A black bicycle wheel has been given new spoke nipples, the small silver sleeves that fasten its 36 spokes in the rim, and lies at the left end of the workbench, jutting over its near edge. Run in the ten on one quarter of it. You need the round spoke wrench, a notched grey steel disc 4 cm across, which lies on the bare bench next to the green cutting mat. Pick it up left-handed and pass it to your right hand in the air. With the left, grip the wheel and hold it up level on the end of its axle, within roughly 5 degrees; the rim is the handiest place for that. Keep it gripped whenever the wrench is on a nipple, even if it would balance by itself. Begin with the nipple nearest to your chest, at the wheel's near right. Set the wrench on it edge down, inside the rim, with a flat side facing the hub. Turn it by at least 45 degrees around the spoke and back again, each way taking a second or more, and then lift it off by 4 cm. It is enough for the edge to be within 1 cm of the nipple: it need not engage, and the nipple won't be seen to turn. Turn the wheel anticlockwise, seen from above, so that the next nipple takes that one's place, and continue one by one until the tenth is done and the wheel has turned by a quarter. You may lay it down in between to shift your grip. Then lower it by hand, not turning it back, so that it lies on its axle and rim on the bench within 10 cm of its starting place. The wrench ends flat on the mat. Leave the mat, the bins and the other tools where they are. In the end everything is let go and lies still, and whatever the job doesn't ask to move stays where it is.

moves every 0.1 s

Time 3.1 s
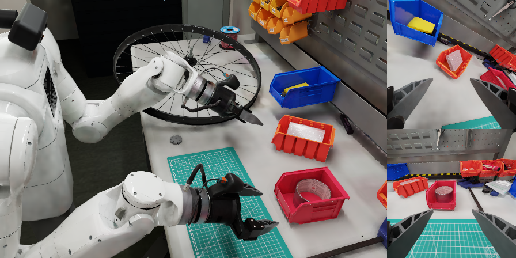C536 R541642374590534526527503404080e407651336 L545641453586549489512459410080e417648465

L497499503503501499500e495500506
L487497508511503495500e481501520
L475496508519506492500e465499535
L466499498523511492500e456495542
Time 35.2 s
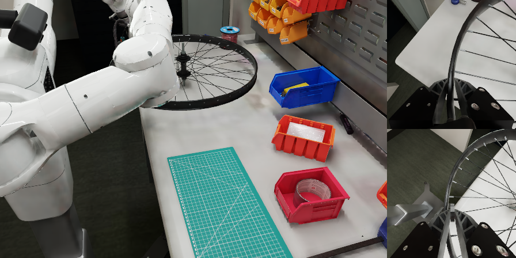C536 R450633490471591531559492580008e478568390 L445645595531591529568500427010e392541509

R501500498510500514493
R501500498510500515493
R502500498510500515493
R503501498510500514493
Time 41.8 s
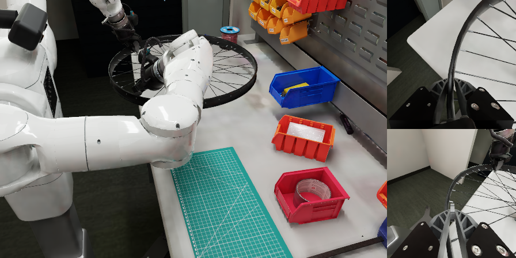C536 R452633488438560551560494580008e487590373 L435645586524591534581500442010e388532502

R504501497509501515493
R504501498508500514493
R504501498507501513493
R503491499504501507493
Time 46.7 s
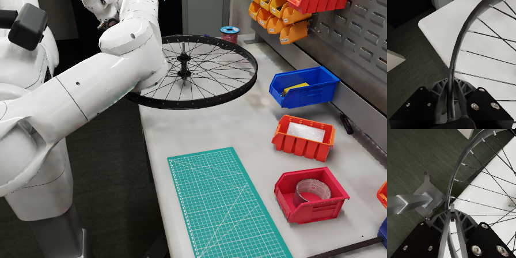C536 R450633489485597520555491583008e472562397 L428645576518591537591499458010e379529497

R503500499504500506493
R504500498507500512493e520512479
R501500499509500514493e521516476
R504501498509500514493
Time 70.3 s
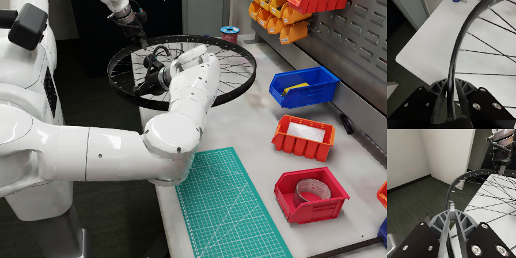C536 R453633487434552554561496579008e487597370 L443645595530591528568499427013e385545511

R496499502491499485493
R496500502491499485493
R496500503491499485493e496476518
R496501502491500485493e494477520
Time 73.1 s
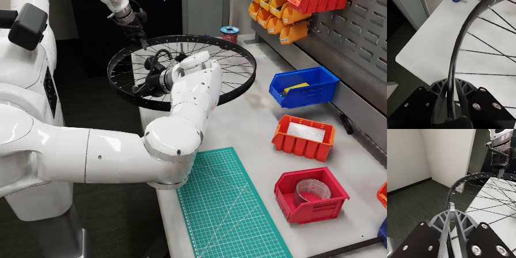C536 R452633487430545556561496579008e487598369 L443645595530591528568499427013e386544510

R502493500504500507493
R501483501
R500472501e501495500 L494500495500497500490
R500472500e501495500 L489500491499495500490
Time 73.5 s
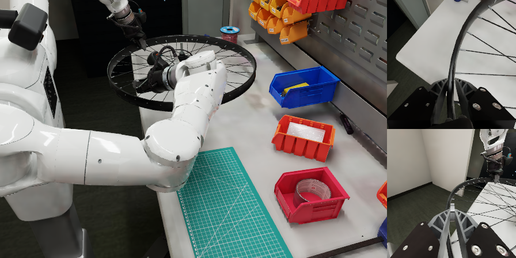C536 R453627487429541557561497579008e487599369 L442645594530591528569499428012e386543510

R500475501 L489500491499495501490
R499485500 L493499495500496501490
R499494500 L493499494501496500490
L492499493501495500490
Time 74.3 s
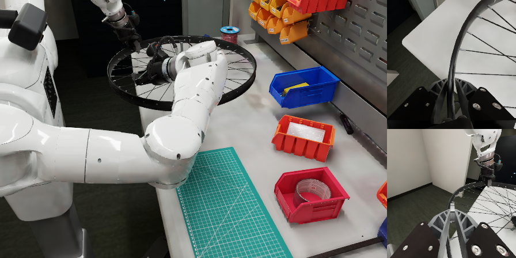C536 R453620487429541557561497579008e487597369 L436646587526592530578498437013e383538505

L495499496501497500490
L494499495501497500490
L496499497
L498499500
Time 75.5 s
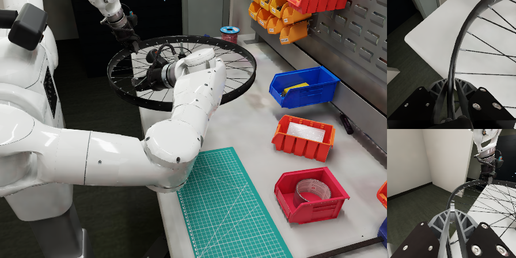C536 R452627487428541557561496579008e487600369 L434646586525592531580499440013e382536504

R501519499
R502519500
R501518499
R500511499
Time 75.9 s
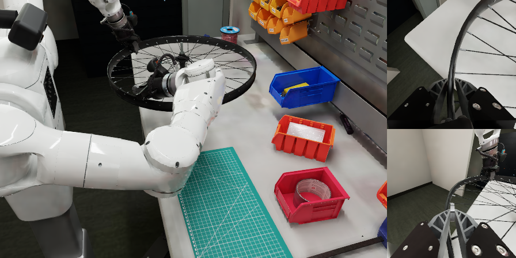C536 R452632486428540557561497579008e486602369 L434646586525592531580499440013e382536504

R500504501498500495493
R499503501494500491493
R496499502492500488493
R496499502491499486493
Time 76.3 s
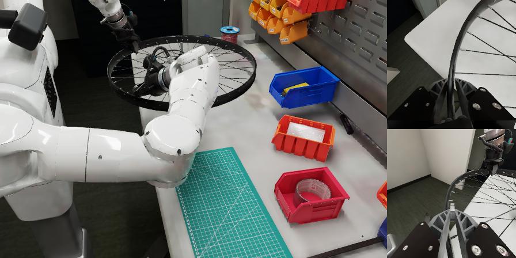C536 R452633487435554553561496579008e487596371 L434645586525592531580499440013e382536504

R496499501491499485493
R497500502491499485493e499476515
R497500502491499485493e497477518
R496499502491500486493
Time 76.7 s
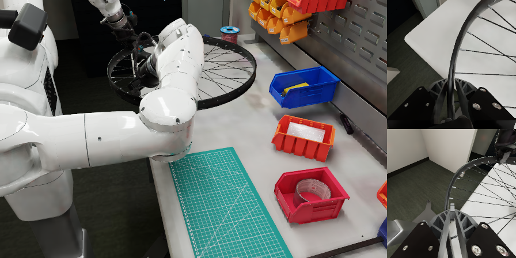C536 R451633488448573544560494580008e486586378 L434645586525592531580499440013e382536504

R497499502491500485493
R497501502491499485493
R498501502491499485493
R500502502490500485493
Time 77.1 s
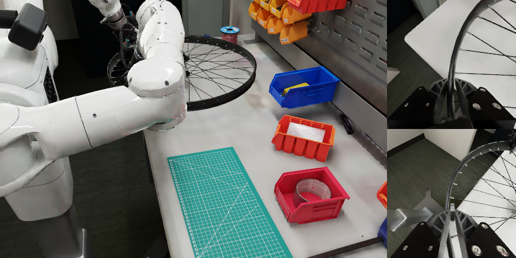C536 R449633488465588533558493581008e481574387 L434645586525592531580499440013e382536504

R499502502490500485493
R500502502491500485493
R501502502492501486493
R501502502492501487493
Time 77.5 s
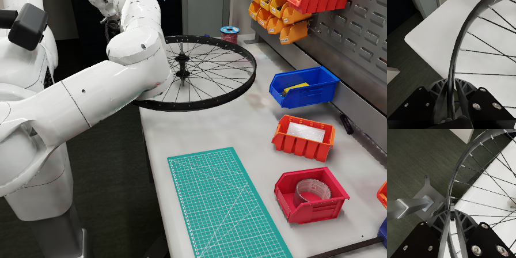C536 R447634489483596521556492582008e474565396 L434645586525592531580499440013e382536504

R503501501498500497493e493488504
R505499500505500506493e511501486
R509500497508501511493
R503501496509500514493
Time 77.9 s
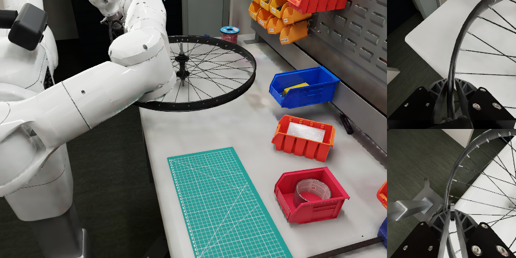C536 R449634489478594526557491582008e475565393 L434645586525592531580499440012e382536504

R502500497509500515493
R502500497509500515493
R503500498510500515493
R503500498510500515493
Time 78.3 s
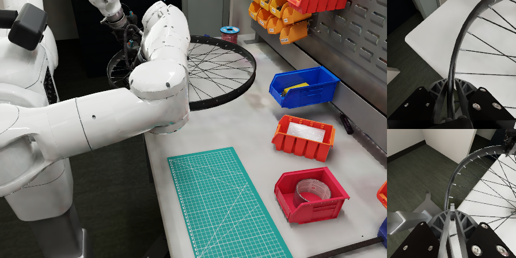C536 R450633488456581539559493581008e484577382 L434645586525592531580499440012e382536504

R503501497509500515493
R503501497509500514493
R503501498510501514493
R503501498510501515493
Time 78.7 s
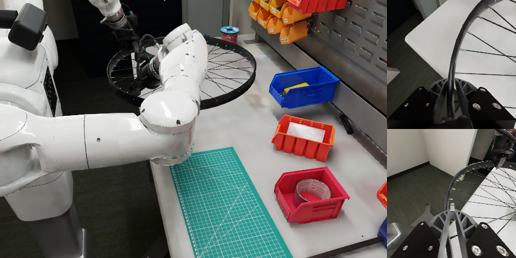C536 R451633488443567548560493580008e487587374 L434645586525592531580499440012e382536504

R503502497509500515493
R504503497509500515493
R505503498508501514493
R505504498507501512493
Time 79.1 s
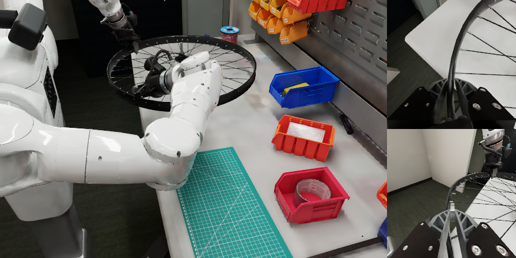C536 R452633487430545556561496579008e487598369 L434645586525592531580499440012e382536504

R503492499505501507493
R502483500
R501473500 L496500494500497500490
R501473500 L492500489500494500490
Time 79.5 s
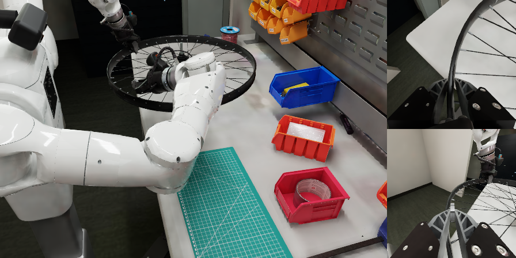C536 R452626486429540557561497579008e487599368 L433645585524591533582499442012e382535503

R501476500 L491500487499494500490
R501486500 L494501491499497500490
R500494499e499502501 L495500491499497500490
L494500489500495500490
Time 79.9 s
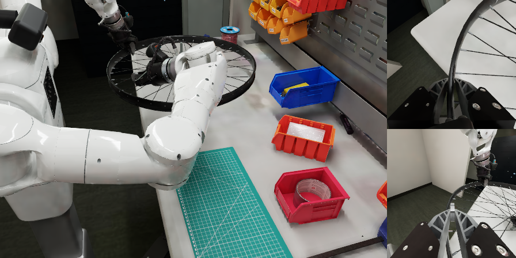C536 R453621486429540558562496579008e487597368 L430645581522592534585499448012e381532500

L494500488500495500490
L496500490499497500490
L496501491499498500490
L497501491499497500490
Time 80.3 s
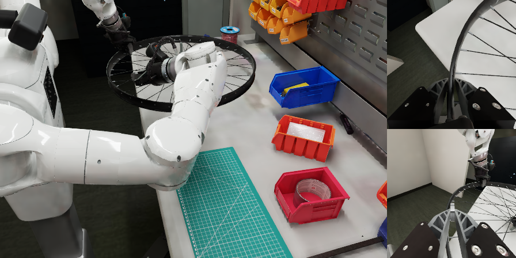C536 R453620486429540558561496579008e487598368 L428645579520592535588499453012e381530498

L497501491499497500490
L497501491499497500490
L499501493
L500501496
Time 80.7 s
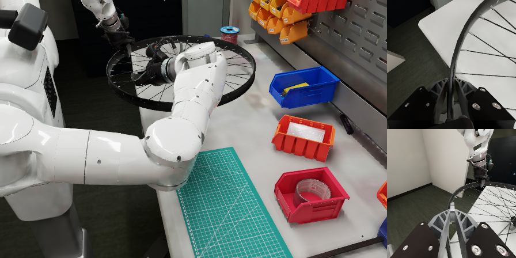C536 R452621486429540558561496579008e487598368 L427645577518592535590499456012e380529497

L501501497
L501501497
L501501497
L501501498
L501501498
L501501498
L501501498
L501501498
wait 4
R499514501
R497528501
R497530500
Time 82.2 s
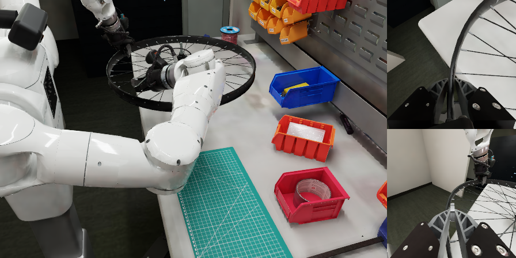C536 R452627486429540557561496579008e487600368 L427645576518592535590499456012e380529496

R499523500
R501513501
R501509501
R499503501497501495493
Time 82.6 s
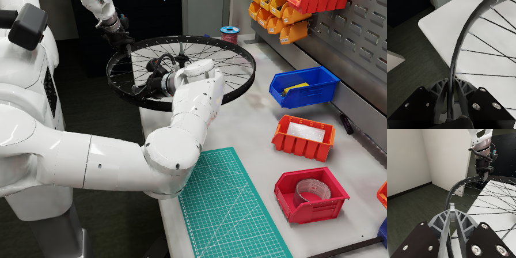C536 R452632486429540557561496579008e486603368 L427645576518592535590499456012e380529496

R498501502494501491493
R496497502492499488493
R496499502491499486493
R496498503491499485493
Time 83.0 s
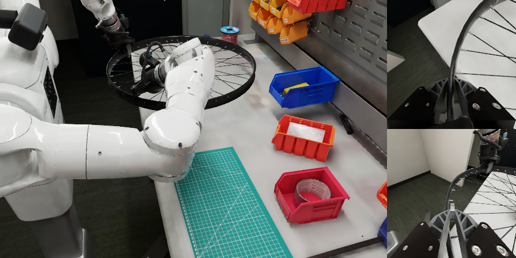C536 R451633487438559551561496579008e487593372 L427645576518592535590499456012e380529496

R496498503491499485493 Le495502501
R496499503491499485493 Le494502501
R496499502491500485493
R496500502490500485493
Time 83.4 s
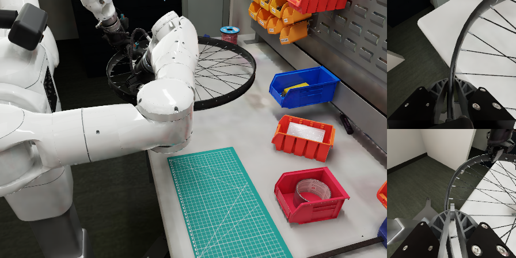C536 R449632488453577542560494580008e485582379 L427645576518592535590499456012e379529497

R497500502490499485493e489475525
R498500503491499485493e486476525
R497499504491500486493
R498501503491500485493
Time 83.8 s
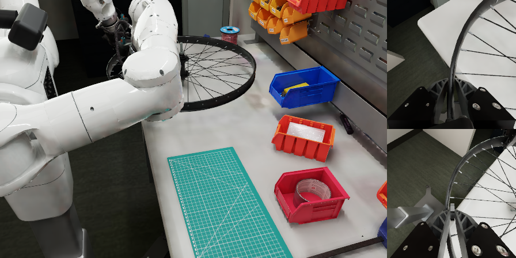C536 R448633488467589531558493581008e480572388 L427645576518592535590499456012e379529497

R499502503491500485493
R500501502491500486493
R500501502492500487493
R503500502499501497493
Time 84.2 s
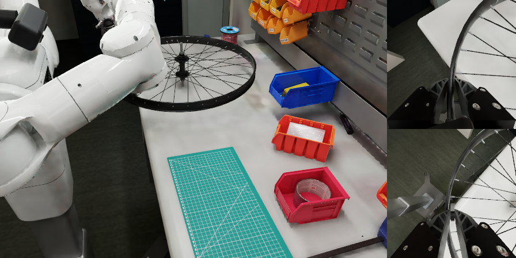C536 R447633489485597520556492582008e472563397 L427645576518592535590499456012e379530497

R504499501505501506493e510500487
R505498499508500512493e521508476
R505500497509499513493
R504500497509500514493
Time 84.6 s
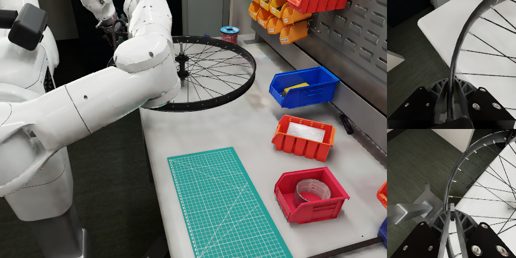C536 R449633489470591530558492581008e479568389 L427645576518592535590499456012e379530497

R501499497509500515493
R501499498510500515493
R502500498510501515493
R502500498510500515493 Le495502501
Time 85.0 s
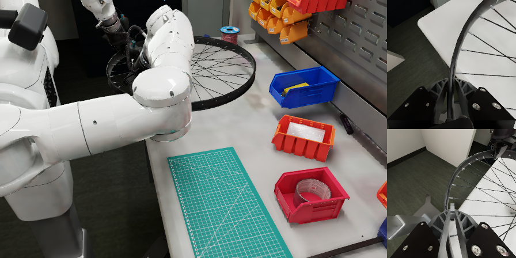C536 R450632488455579541560493580008e485578380 L427645576518592535590499456012e379530497

R502500498510500514493 Le495502501
R503500498509500514493
R502500498509500515493
R503501499510501515493
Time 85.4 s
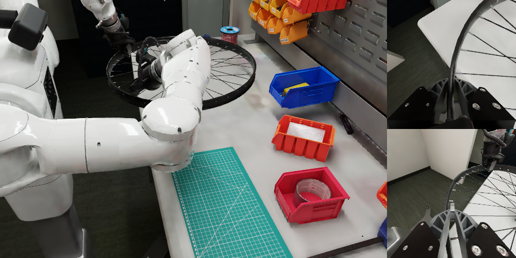C536 R450632487440562550560494580008e488589372 L427645576518592535590499456012e378530497

R504502498510501515493
R504501499508500513493
R504501499507501512493
R503491500505501507493e498514496
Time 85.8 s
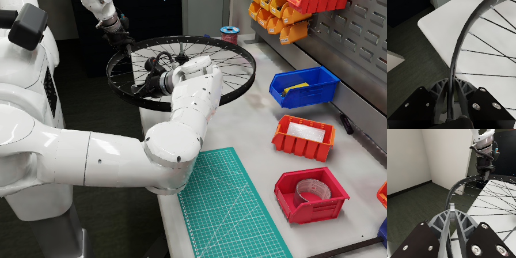C536 R451632487430543557561496579008e487600368 L427645576518592535590499456012e378530497

R502483500
R500471502 L496500493500497500490
R499471501 L493500488500494500490
R500474500 L492500486500494500490
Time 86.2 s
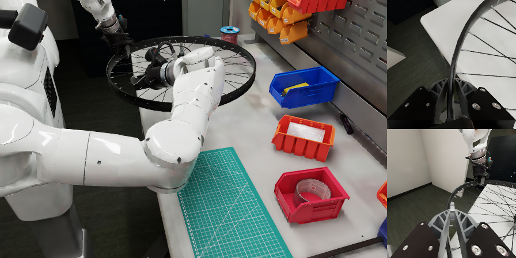C536 R452623486429540558562497578008e487598367 L426645573517592536592499461012e377529495

R500484500 L495500491500497500490
R500493501 L496500491500497500490
L495499489500495500490e491499495
L495499489500495501490e489500495
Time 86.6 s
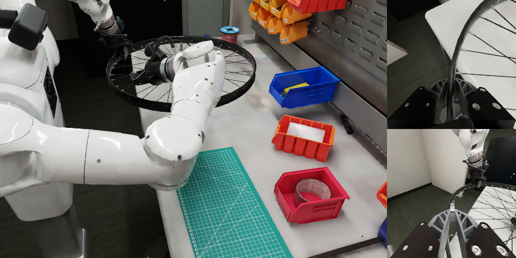C536 R452620486429540558562496578008e488597367 L424645570515592537594499466012e376528493

L497499491501496500490
L497499493501497500490
L497500492500497500490
L497500492
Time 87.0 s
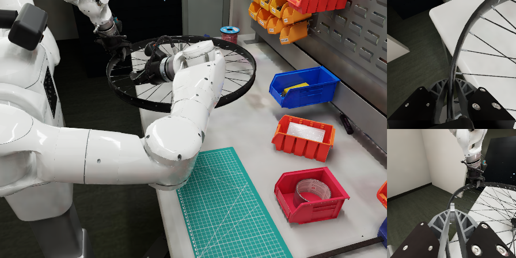C536 R452620486429540558562496578008e488597368 L423645566513592538596499471012e374527492

L497500493500497500490e488504499
L498500495e486506501
hold
hold
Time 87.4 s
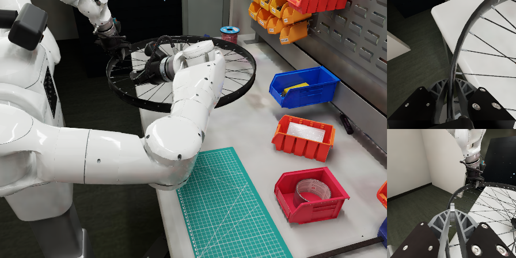C536 R452620486429540558562496578008e488597368 L422645565512592538596499473012e371528491

hold
hold
R501515498
R501530496
R501527496
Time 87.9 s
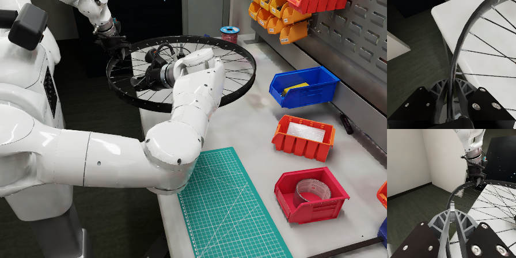C536 R452625486429540558562496579008e487599367 L422645565512592538596499473012e370528491

R501520498
R501519499
R501518499
R500511499
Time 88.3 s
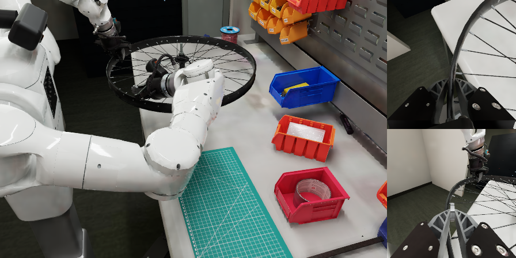C536 R452632485429540558562496579008e487602366 L422645565512592538596499473012e370528491

R500505501497500496493
R499503501494500491493
R496499502492500487493
R495499501491499486493
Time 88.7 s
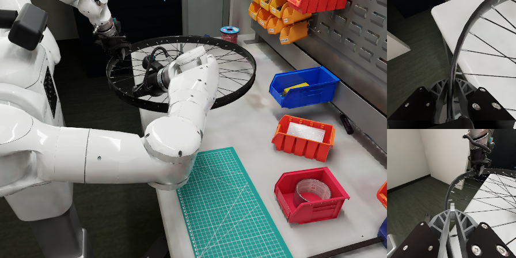C536 R452633486436554554562496578008e487596369 L422645565512592538596499473012e370528491

R495499501491499485493
R497500502491499485493
R496500502491499485493e496476519
R497500502490500485493
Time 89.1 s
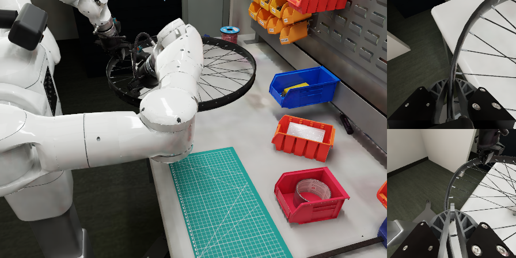C536 R450633487449574544560494579008e486585376 L422645565512592538596499473012e370528491

R496499502491500486493
R497500502491499485493
R498502502490499485493
R498501502490500485493
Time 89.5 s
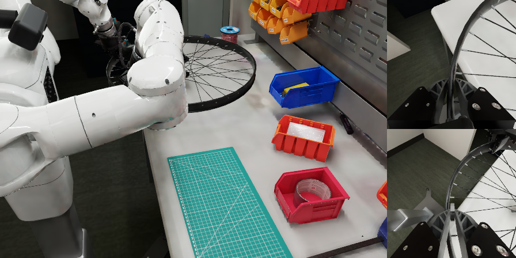C536 R448633487463586535558493581008e483575385 L422645565512592538596499473012e370528491

R500502502491500485493
R500502502491500485493
R500502502491500486493
R501502502492500487493
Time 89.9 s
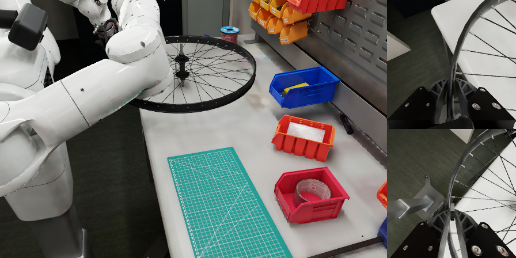C536 R447634488483596521557492582008e474564395 L422645565512592538596499473012e370528491

R504501501499501497493
R505500499505500506493
R506499498508500512493e521511476
R501499497509500514493e521515474
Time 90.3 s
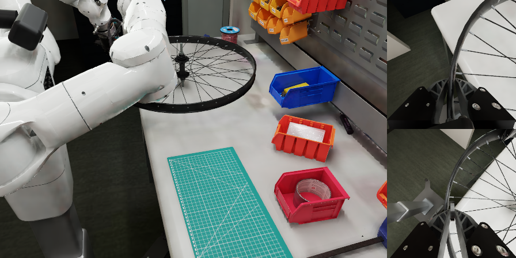C536 R448633488477594526557491582008e476565392 L422645565512592538596499473012e370528491

R505501496509500514493
R503501497509500515493
R502501498509500515493
R502501497510500515494
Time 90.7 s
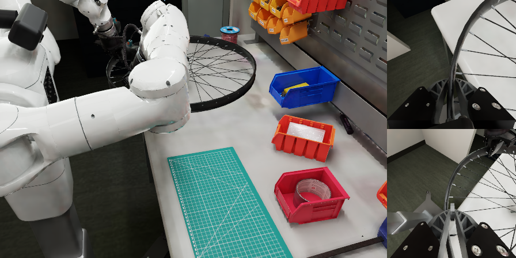C536 R449633487459583538559493580008e484575382 L422645565512592538596499473012e370528491

R503501497510500514493
R503501497510500514493
R502501498510500515494
R503502497509501515493
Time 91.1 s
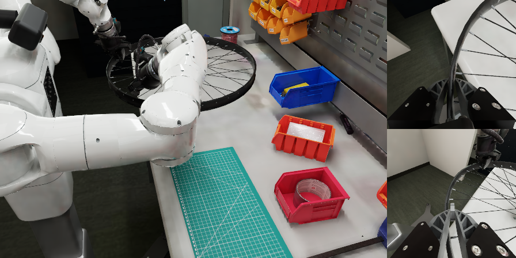C536 R450632486441564549560494580008e488588372 L422645565512592538596499473012e370528491

R504502497509501515493
R504502498510500515493
R504503498509500513493
R504503498507501512493
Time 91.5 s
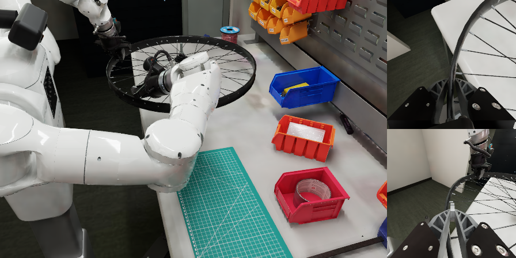C536 R451633486430545556561495579008e487598367 L422645565512592538596499473012e370528491

R502493499504501507493
R502483499
R500469500
R501463500e502490501
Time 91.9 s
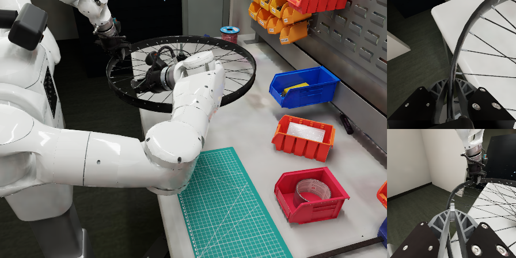C536 R452626485429540558562497578008e487598366 L422645565512592538596499473012e370528491

R501476500e501496501
R500491500
hold
hold
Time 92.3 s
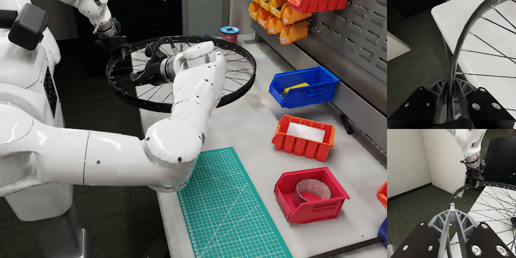C536 R452620485429540558562496578008e488597366 L422645565512592538596499473012e370528491

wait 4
R504501496497503502493 L499497497502500501490
R508500491495506504493 L499494495505499501490
R513499486493509507493 L498492490508498501490
R515499482491511509493 L498490487510497501490e487498489
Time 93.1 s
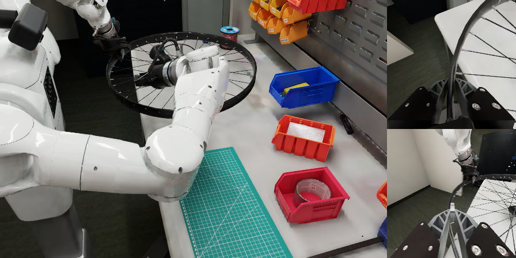C536 R455620482431541560568506573008e488598362 L422643563510589545597501475012e370526488

R516500480490513509493 L498490486509497502490e485501491
R515499480490513508493 L499491487508498502490
R515499480490512509493 L499494490506499501490
R516499480490512509493 L499496493505499501490
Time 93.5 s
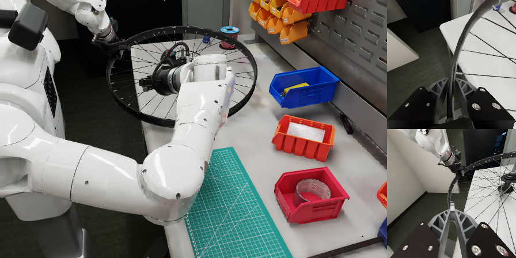C536 R463621473439542567579528554008e488600349 L421639558507583556598506479012e366526485

R517500480490512509493 L499498496e488508503
R516500480490512508493 L500499497e485512506
R517501480490513508493 L500501498500500500526
R516500480490513509493 L499502499500500500526
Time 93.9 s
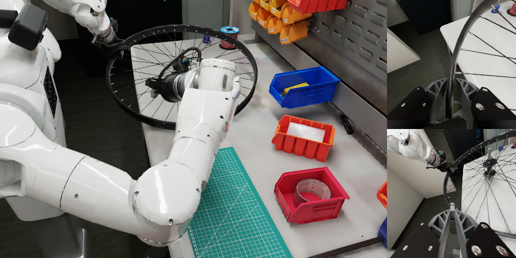C536 R470621464446546571583546533008e487601339 L422639557507582557598507479025e362528486

R517501480490512509493e496493477 L498502500500500500519
R517502480491512509493e497489477 L497500502e490509505
R519505478489513508493 L496493497e486508499
R518506478489512508493 L498487491
